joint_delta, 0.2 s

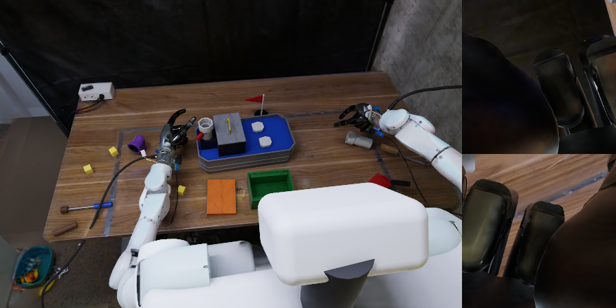R joints -45 -72 -17 -104 28 -37 6, 609 -364 126, 38 69 -61, -72 64 28, 53, tips 31 -127 246, 33 -193 247, 32 -137 143, 51 -142 133, 63 -144 118. L joints 48 29 22 -74 -39 -16 -5, 666 194 159, 46 -86 21, 82 32 -48, 94, tips -54 115 236, -58 225 234, -17 148 143, 1 155 132, 19 160 122. Camera -149 142 1039, 58 -7 -81, -12 -99 0

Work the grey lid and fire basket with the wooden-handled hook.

R568471438490428449567501
